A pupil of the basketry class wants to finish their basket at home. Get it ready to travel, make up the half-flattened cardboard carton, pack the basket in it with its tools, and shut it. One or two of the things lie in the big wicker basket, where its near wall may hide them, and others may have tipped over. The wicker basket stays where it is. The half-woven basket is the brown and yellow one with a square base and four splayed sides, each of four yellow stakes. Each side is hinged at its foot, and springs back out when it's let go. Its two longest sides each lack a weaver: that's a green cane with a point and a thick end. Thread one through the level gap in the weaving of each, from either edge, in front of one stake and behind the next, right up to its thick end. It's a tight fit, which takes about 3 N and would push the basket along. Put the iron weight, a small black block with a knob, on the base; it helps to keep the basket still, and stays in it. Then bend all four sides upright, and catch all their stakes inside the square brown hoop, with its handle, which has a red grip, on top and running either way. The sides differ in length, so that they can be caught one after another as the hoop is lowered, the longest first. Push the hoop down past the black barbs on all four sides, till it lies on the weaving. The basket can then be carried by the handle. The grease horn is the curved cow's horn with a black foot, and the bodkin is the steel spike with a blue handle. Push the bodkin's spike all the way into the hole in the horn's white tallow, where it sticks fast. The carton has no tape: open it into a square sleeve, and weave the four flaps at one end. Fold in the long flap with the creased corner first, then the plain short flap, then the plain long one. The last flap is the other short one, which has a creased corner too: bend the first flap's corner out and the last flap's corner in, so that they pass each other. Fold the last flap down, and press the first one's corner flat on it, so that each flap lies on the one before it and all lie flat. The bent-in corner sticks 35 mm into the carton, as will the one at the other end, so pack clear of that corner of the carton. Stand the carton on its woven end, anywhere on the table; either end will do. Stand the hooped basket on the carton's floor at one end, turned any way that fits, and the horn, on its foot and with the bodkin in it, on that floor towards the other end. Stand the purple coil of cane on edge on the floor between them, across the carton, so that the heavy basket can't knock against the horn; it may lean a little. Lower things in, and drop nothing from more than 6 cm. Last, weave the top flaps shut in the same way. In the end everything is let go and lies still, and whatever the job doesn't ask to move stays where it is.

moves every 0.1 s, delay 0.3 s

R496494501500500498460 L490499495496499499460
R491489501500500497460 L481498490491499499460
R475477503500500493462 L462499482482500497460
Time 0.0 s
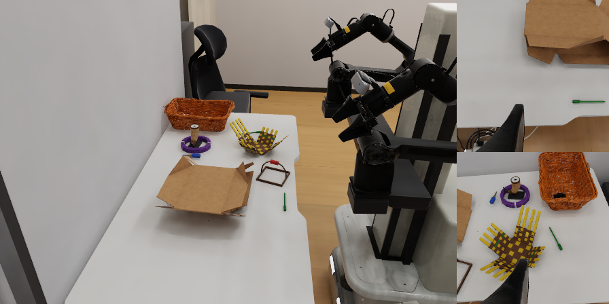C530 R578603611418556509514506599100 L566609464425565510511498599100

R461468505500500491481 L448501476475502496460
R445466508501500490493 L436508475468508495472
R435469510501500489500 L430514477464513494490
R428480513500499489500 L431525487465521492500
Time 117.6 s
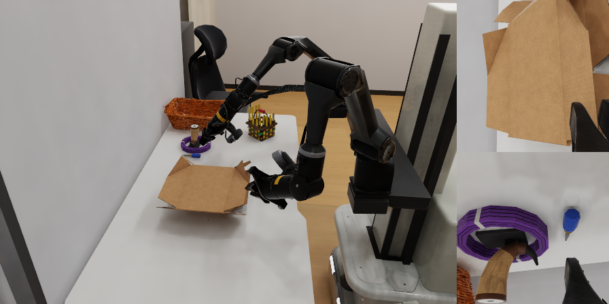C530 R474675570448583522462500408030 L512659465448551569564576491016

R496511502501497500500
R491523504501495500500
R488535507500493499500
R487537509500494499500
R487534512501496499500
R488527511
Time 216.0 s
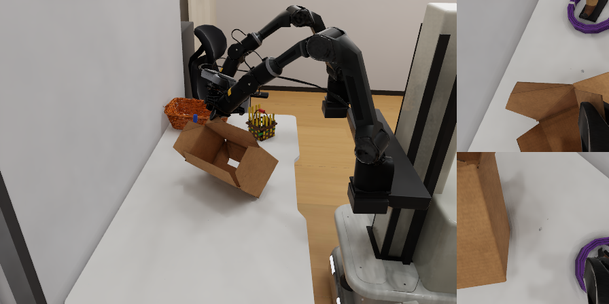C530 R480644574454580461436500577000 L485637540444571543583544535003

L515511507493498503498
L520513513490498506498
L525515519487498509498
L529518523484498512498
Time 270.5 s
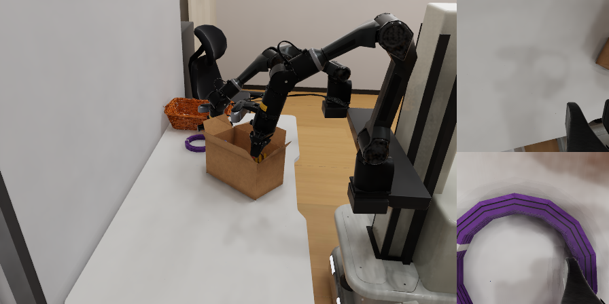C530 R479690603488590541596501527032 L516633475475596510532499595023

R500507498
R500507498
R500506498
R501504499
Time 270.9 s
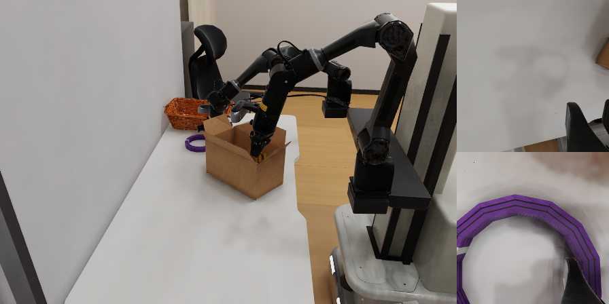C530 R479691603487590541596501527032 L516633475475596510532499595023

hold
hold
hold
hold
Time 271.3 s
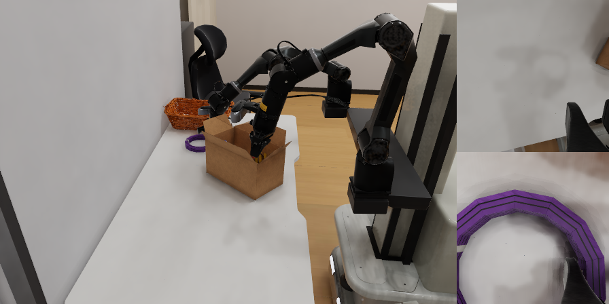C530 R479692603487591540596502527032 L516633475475596510532499595023

R501500500500500500468
R501500500500500500468
R501500500500500500484
R501500500500500500487
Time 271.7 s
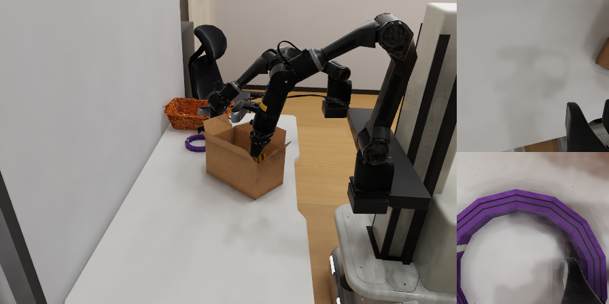C530 R479692603487591540596502527017 L516633475475596510532499595023

R501500500500500500487
R501500500500500500487
hold
hold
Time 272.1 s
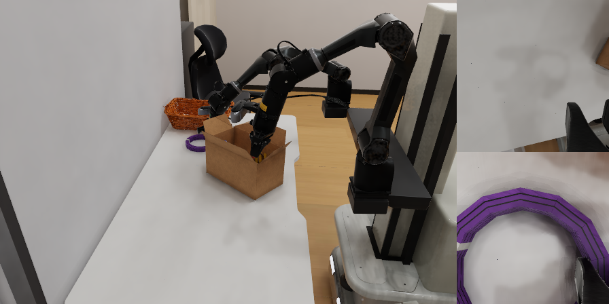C530 R479692603487591540596502527014 L516633475475596510532499595023

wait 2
R500495500
R500491500
R506482499496501499490
R511472497492503499490
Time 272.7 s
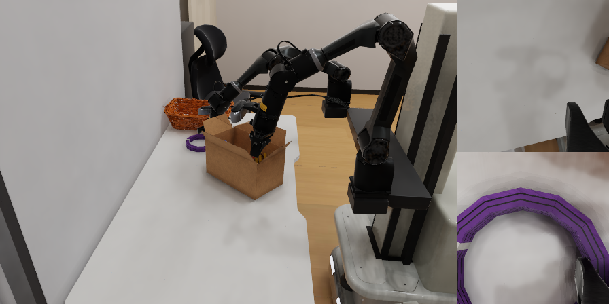C530 R479692603487591540596502527014 L516633475475596510532499595023

R522469493482507499490
R531470490474510500490
R540474488467512499490
R542477487464514499490
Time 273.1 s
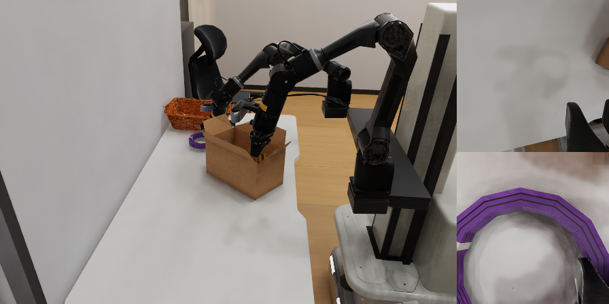C530 R485686603491593535597500524014 L516633475475596510532499595023

R541479486463514499490
R539480485462515500490
R537482485462514500490
R536483485462515500490
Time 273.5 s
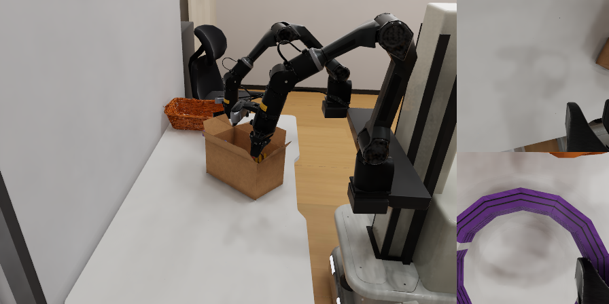C530 R501679600499600499600501507014 L516633475475596510532499595023

R536484485463515500490
R538483484462514500490
R539485484464513500490
R537486485466512501490
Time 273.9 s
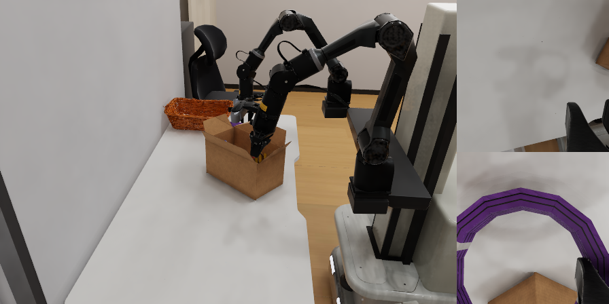C530 R516675597498591458599497488014 L516633475475596510532499595023

R535490487470511501490
R534493488472510500490
R533495489474510500490
R532495489474510500490
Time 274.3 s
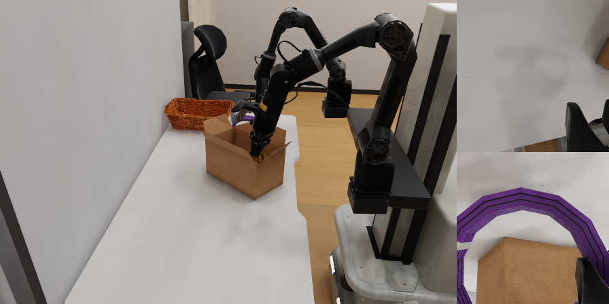C530 R531672593491570429596488476014 L516633475475596510532499595023

R526498491478508501490
R520501493482507502490
R509506496489505502490
R502509497494504502490
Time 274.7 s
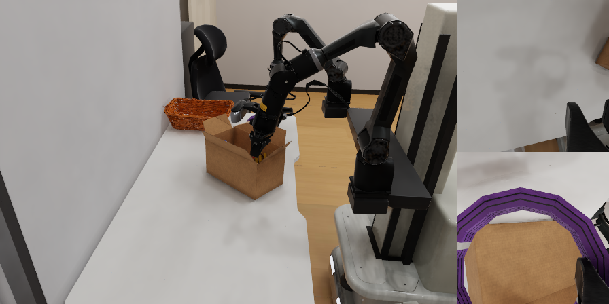C530 R544672590485550415593479471014 L516633475475596510532499595023

R497509498496503502490
R494509500497502502490
R493506500498502502490
R493502500498502502490
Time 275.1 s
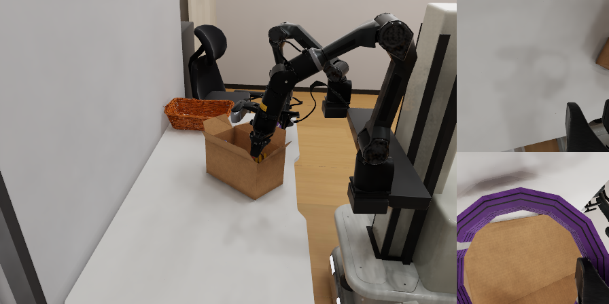C530 R548675589482543412592476470014 L516633475475596510532499595023

R494500500498502502490
R494500500498502502490
R494500500498502502490
R494499501
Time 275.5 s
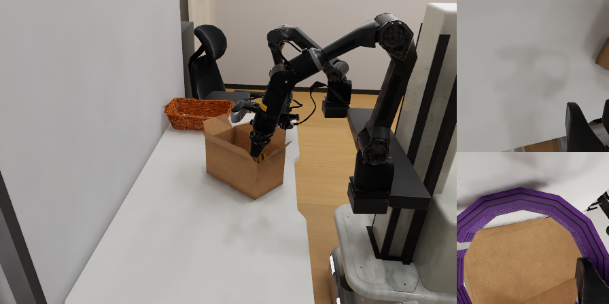C530 R547677589482542411592476470014 L516633475475596510532499595023

R496499501
R497499501
hold
hold
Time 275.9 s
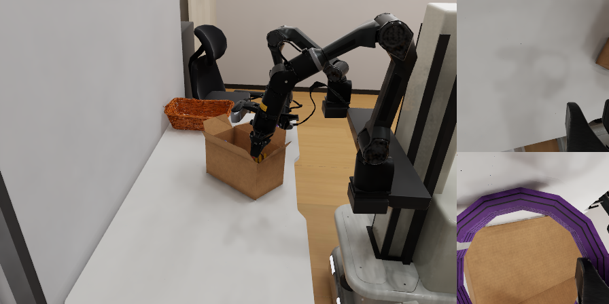C530 R546677589481541411592477469013 L516633475475596510532499595023

hold
hold
hold
hold
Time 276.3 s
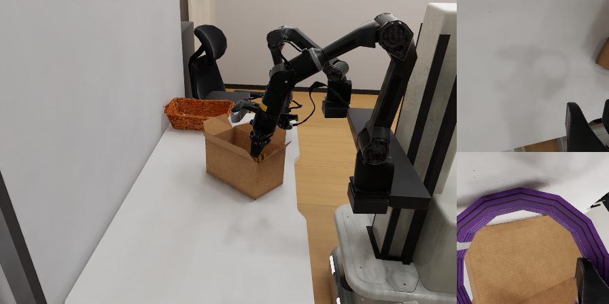C530 R546677589480541411592477469013 L516633475475596510532499595023

R500500500500500500527
R500500500500499500527
R500500500500499500520
R501501500
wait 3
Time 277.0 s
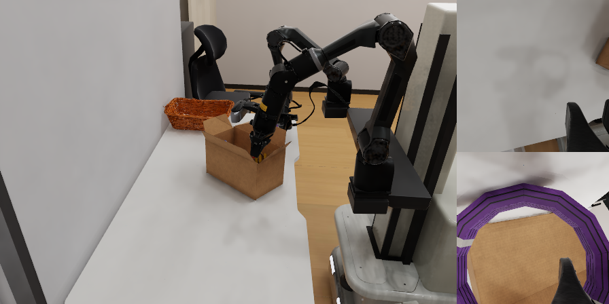C530 R545677590479540411592478468040 L516633475475596510532499595023

hold
hold
R501500502
R501499505
R503496512
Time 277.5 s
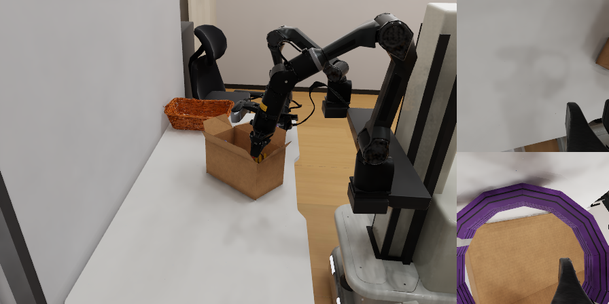C530 R546677589480540411592478469040 L516633475475596510532499595023

R503493519
R503489524504498501500
R502486527506495503500
R501488523512487507500
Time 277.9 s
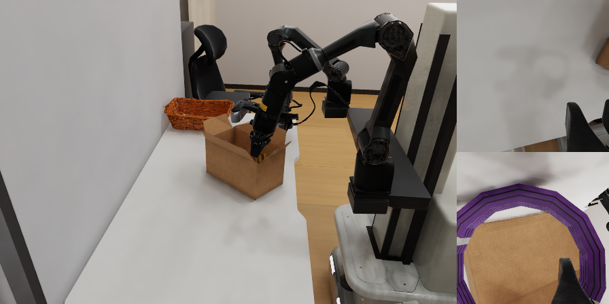C530 R547676592480540410593477470040 L516633475475596510532499595023

R500491518516480510500
R498490517520474513500
R498487518522471515500
R495485517523469516500
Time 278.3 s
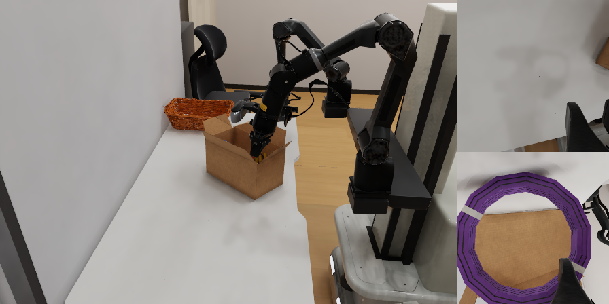C530 R547671599487547413597487479040 L516633475475596510532499595023

R492484514524469517500
R487484509524469517500
R484483504524470518500
R480483500524470518500
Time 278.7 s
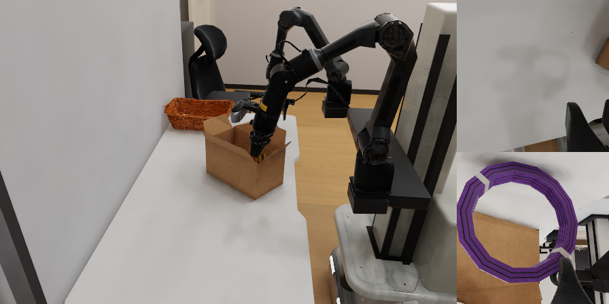C530 R547665603507566425599505513040 L516633475475596510532499595023

R477483497524470518500
R474484494524470519500
R472485493523470520500
R470487491523470520500
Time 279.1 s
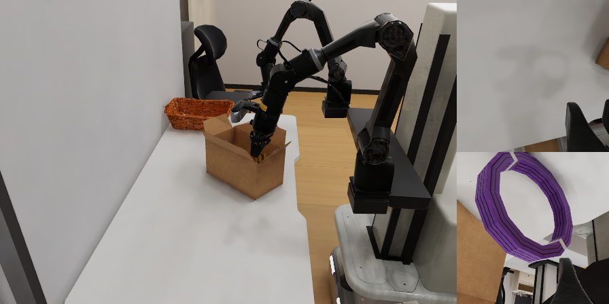C530 R542659602516584449585514551040 L516633475475596510532499595023

R469488489522470520500
R469489488521472520500
R469490488519474519500
R474491490514480516500
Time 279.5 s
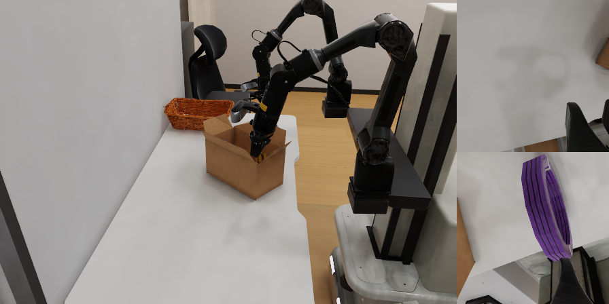C530 R536656598513597478557511581040 L516633475475596510532499595023

R478492492510486513500
R484493495505493509500
R488494496502497507500
R490495496499499505500
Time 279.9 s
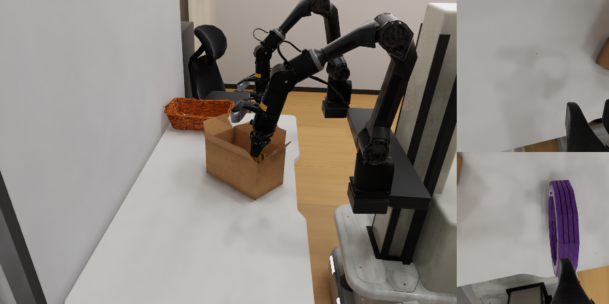C530 R531654595504600498532500595040 L516633475475596510532499595023

R491495496499500505500
R491495496499500505500
R491495496499500505500
R493496497499500504500
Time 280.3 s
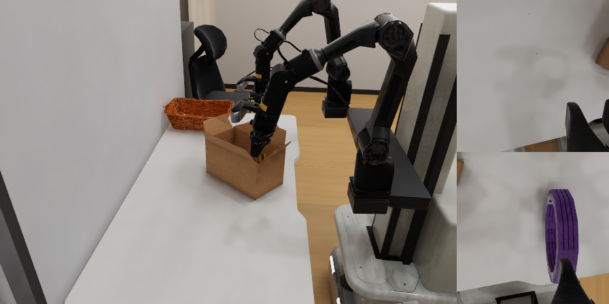C530 R530654595502600501530499595040 L516633475475596510532499595023

R496497498
R498498499
hold
hold
